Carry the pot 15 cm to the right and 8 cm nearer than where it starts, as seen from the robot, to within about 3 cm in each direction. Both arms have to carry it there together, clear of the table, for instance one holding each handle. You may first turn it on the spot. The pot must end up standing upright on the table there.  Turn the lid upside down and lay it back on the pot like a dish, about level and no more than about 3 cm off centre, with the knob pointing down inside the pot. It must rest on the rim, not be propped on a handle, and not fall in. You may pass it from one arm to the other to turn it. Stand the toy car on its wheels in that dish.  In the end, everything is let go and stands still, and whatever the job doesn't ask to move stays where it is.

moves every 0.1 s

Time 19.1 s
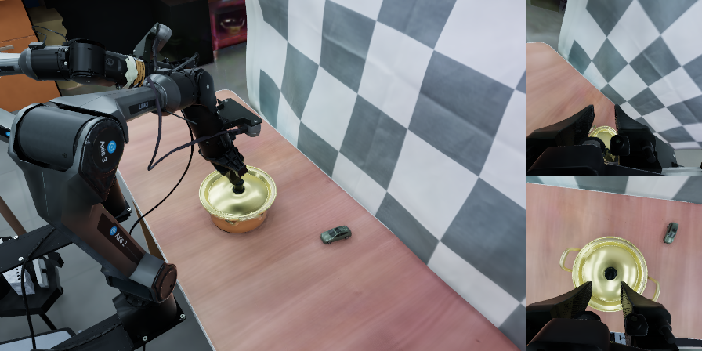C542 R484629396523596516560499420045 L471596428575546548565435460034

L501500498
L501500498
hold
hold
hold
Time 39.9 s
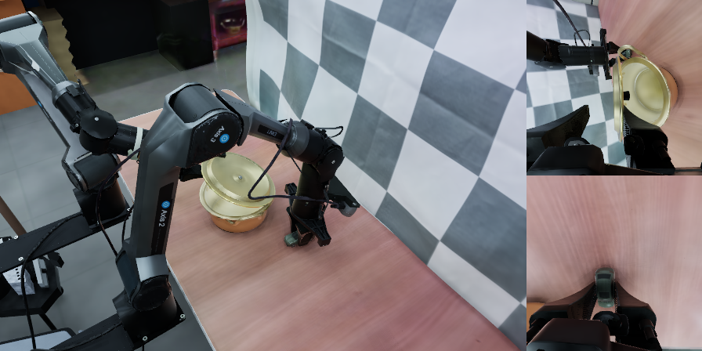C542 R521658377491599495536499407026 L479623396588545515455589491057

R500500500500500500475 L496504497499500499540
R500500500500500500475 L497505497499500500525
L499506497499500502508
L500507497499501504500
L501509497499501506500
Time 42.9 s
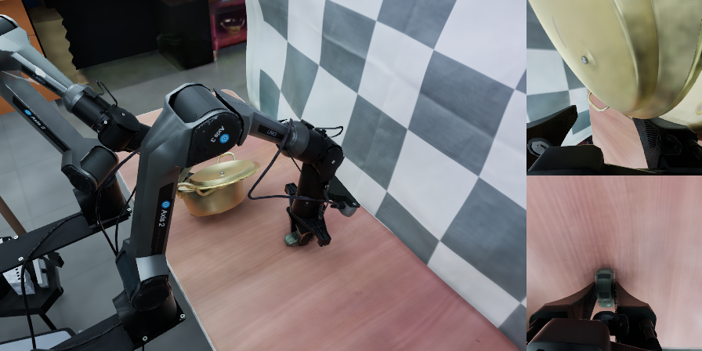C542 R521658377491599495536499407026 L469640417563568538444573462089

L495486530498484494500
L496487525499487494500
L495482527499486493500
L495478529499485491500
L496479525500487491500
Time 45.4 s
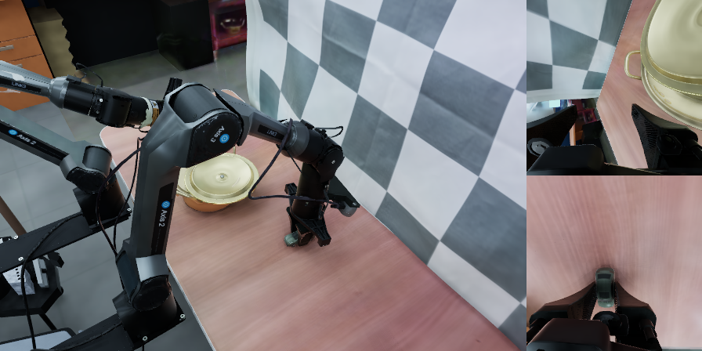C542 R521658377491599495536499407026 L460626441553555564484581444089

L501498499
hold
hold
hold
hold
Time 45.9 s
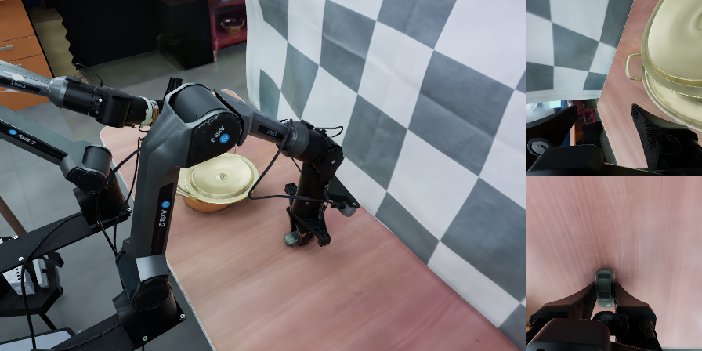C542 R521658377491599495536499407026 L460626441554555564484581444089

hold
hold
hold
R500500500500500500540 L497502504498498503460
R500500500500500500540 L494504507497495506460
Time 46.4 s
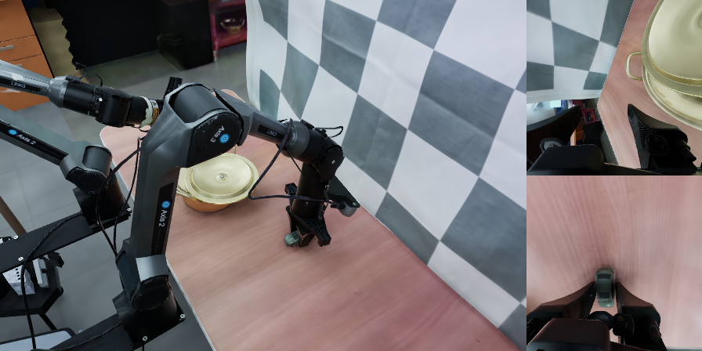C542 R521658377491599495536499407032 L460625441553555565484581444075

R500496500500500500540 L488509511492490513460
R500492500500500500525 L483514513487486518476
R499484501501498500509 L481521509480486523489
R497476502502497500500 L481525503475487525500
R493470507505490499500 L489525492469492522500
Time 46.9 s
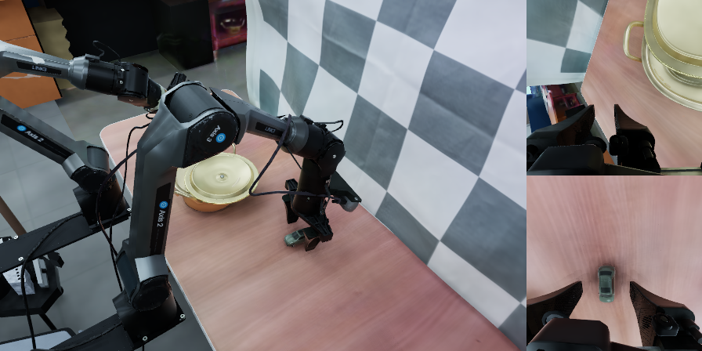C542 R521656378491600496538499407075 L454629446528575560479566428033

R490468512507485498500 L495524484466495518500
R486471518510477496500 L509520477463501511500
R483474522513473496500 L519515474461504505500
R481481524514470496500 L532506475462509497500
R479487524514469496500 L540499477463511490500
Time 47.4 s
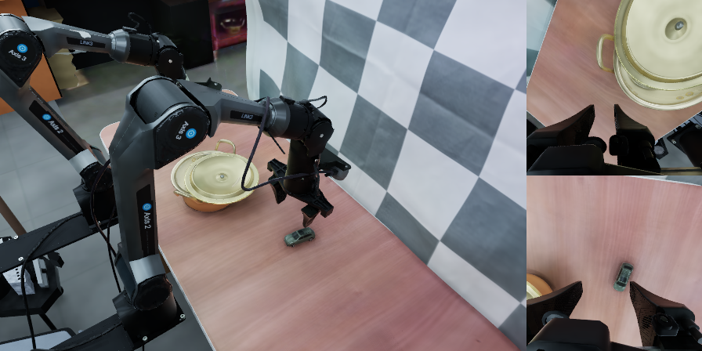C542 R516644385496600509567509427075 L459635438513598512471516406033

R481492523514470496500 L546491484468512484500
R483494521513473496500 L548486490472512480500
R487496517510480497500 L539486495480510481500
R489497512508485497500 L530488498486508484500
R493498507505492499500 L517493499492504490500
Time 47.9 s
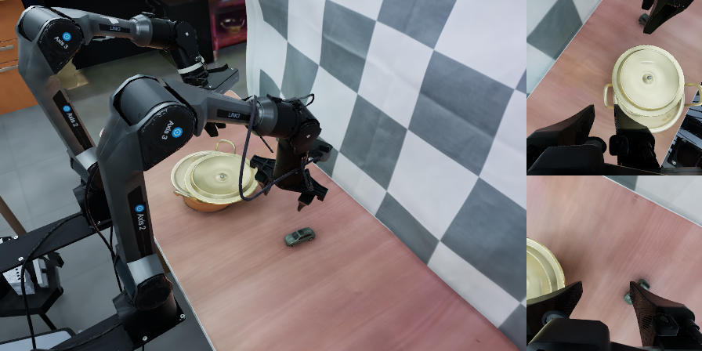C542 R512642391496598521587514452075 L473631435533593481460495408033

R495499503503497499500 L509497499495502495500
R496499502 L504500499497501498500
R496499501 L502501500
R496499501 L502501501
R496499500 L502501501
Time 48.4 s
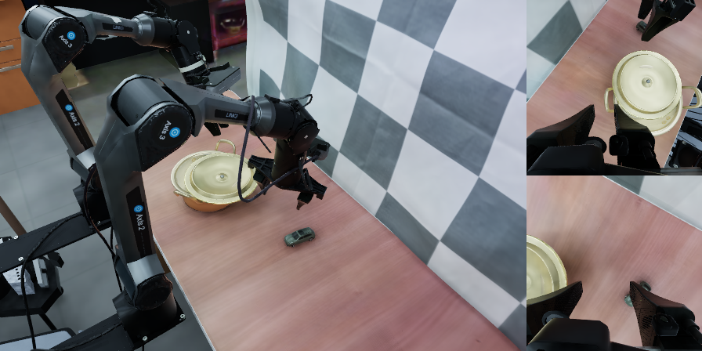C542 R511642392496597522588514455075 L475630435535591477459493409033

R497499500
hold
hold
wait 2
R500502500 L502505499
R499505501 L504510497
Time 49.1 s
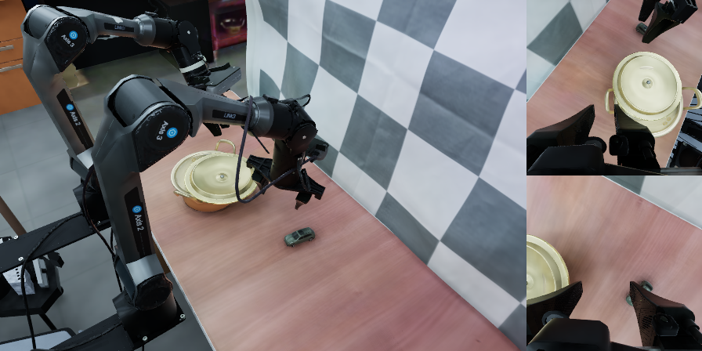C542 R510642392496597523588514455075 L476631435536590476458492409033

R499507501 L506515496
R498508501 L506517495501499500500
R499508501 L506517495
R499508501 L505515495
R499507500 L504512496
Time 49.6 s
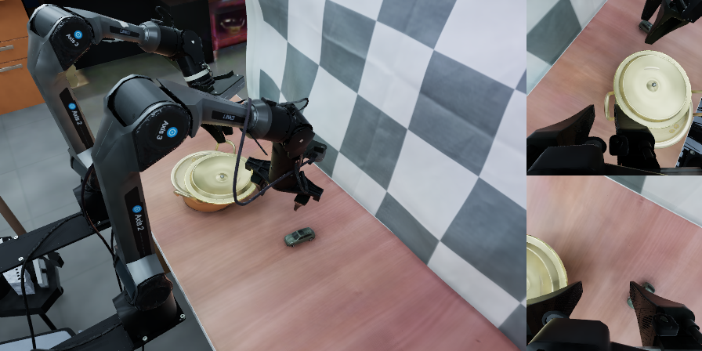C542 R510643393497597524588514455075 L478635434536590477459493409033

R499507500 L503511496
R499508500 L503511495
R499508500 L503512495
R499508500 L503511495
R499506499 L502509496
